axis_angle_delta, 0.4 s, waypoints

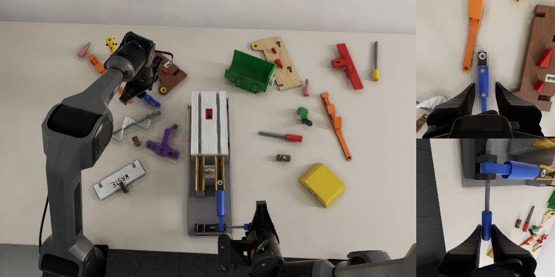R 93 -92 85, 49 -3 -87, 87 7 49, 14. L 464 228 40, 9 16 -98, 85 -52 0, 32. Camera -3 12 840, 38 3 -93, 5 -100 -1

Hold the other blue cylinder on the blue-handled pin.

right position: 0.0 0.0 0.0; gripper: 0.0
left position: -0.1 0.3 -1.7; rotation: 0.28 0.95 -0.09 0.4; gripper: 3.3
